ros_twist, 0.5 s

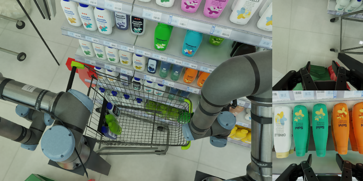R 539 -301 -98, 98 0 -20, 0 100 1, 67. L 140 684 -441, 3 1 -100, 16 -99 0, 62. Camera -52 2 1022, 37 11 -92, 29 -96 0

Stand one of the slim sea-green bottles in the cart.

right_twist: {linear: {x: 0.145, y: -0.008, z: -0.004}, angular: {x: -0.01, y: -0.06, z: 0.00}}
right_gripper: {position: 0.066}
left_twist: {linear: {x: 0.000, y: 0.000, z: 0.000}, angular: {x: 0.00, y: 0.00, z: 0.00}}
left_gripper: {position: 0.062}
